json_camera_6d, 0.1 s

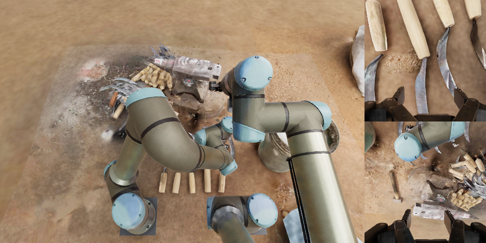R 160 -126 726, 0 -7 100, -100 0 0, 57. L 173 164 1124, -13 49 86, -93 -36 7, 82. Camera 1197, 0 -52 -86
{"right": {"position": [0.160, -0.126, 0.726], "rotation": [0.005, 0.998, 0.067, -1.000, 0.005, -0.002], "gripper": 0.057}, "left": {"position": [0.173, 0.164, 1.124], "rotation": [-0.344, 0.792, -0.504, -0.931, -0.359, 0.070], "gripper": 0.082}}

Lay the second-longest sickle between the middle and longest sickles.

{"right": {"position": [0.160, -0.126, 0.726], "rotation": [0.004, 0.998, 0.066, -1.000, 0.004, -0.001], "gripper": 0.058}, "left": {"position": [0.163, 0.135, 1.077], "rotation": [-0.344, 0.793, -0.503, -0.931, -0.359, 0.071], "gripper": 0.088}}
